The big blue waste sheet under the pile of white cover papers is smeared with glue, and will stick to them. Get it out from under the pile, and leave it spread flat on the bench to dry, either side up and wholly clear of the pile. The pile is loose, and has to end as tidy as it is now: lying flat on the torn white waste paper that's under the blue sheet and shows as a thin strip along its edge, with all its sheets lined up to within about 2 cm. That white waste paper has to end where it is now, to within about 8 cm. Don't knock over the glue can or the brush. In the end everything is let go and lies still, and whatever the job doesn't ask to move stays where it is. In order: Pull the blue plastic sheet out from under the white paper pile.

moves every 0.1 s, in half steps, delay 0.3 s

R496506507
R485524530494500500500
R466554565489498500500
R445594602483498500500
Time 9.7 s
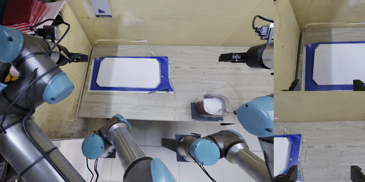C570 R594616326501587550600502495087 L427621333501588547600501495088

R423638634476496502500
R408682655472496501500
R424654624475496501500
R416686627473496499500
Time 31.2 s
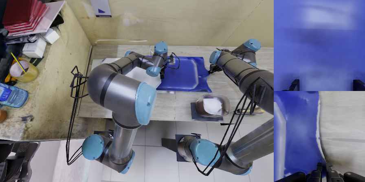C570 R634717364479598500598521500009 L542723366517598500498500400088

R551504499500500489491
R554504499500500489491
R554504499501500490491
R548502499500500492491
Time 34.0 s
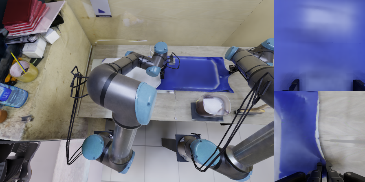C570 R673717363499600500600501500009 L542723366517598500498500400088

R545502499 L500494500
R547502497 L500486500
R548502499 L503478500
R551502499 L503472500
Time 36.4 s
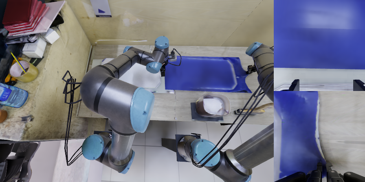C570 R706717362500600500600500500009 L542712366517599499498500400088

R542504499 L494482503
R545504499 L494482503
R548504499 L493480502
R548504499 L493480502
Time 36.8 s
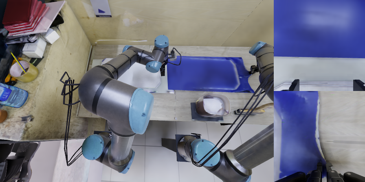C570 R711717362500600500600500500009 L541710366517599499498500400088

R541504500 L494482503
R538504500 L494484503
R535504501 L494486503
R534504499 L494486503
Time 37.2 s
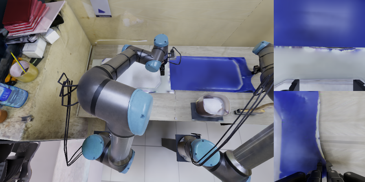C570 R716718362500600500600500500009 L540709366517599499498500400088

R531504499 L496486502
R528504499 L496488502
R527504498 L496488502
R525504499 L496490502
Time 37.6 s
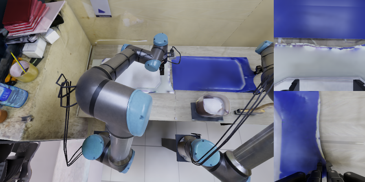C570 R720718362500600500600500500009 L539707366517599499498500400088

R523504499 L497490500
R520504499 L497492500
R518504501 L497492500
R517504500 L497494500
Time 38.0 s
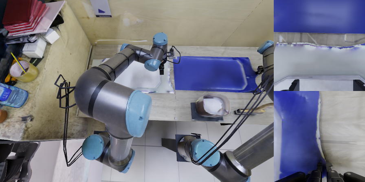C570 R724718362500600500600500500009 L539706367517599499498500400088

R514502500 L497494500
R511502500 L499494499
R510502501 L499496499
R510502501 L499496499
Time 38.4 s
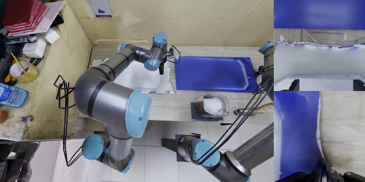C570 R726719361500600500600500500009 L538706367517599500498500400088

R510502501 L499496499
R510502501 L499496499
R508502500 L500496500
R508502500 L499496501
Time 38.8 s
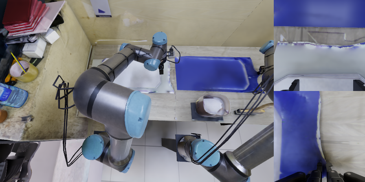C570 R727719361500600500600500500009 L538705367517599500498500400088

R508502500
R510502498 L499498501
R508502500
R510502501 L499498501
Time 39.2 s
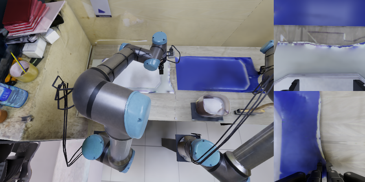C570 R728719361500600500600500500009 L538705366517598500498500400088

R510502501
R510502501 L499498501
R508502500
R506502500
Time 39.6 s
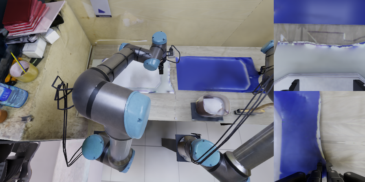C570 R729719361500600500600500500009 L537705366517598500498500400088

R503502500
hold
hold
hold
